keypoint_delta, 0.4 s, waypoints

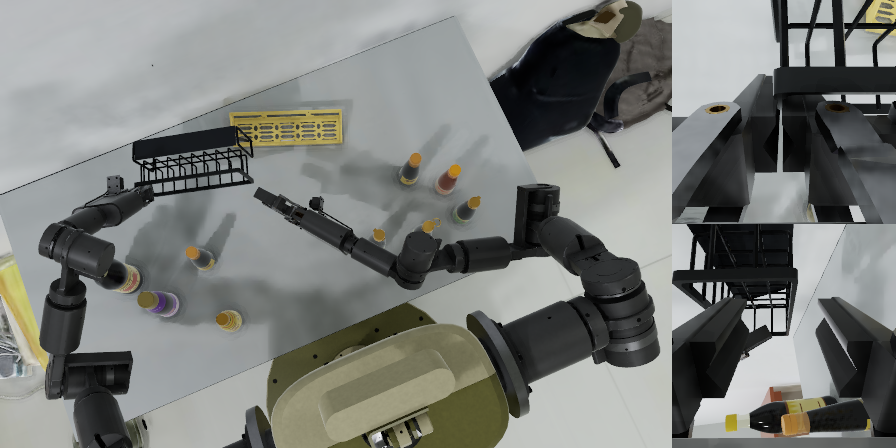R -140 1316 296, -84 21 50, 22 98 -5, 39. L -396 1334 317, 15 88 46, 97 -22 9, 2. Camera 1503, 0 98 18, 100 0 0

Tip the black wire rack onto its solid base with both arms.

R490505504498496500500505500 L504495502494501501503499502
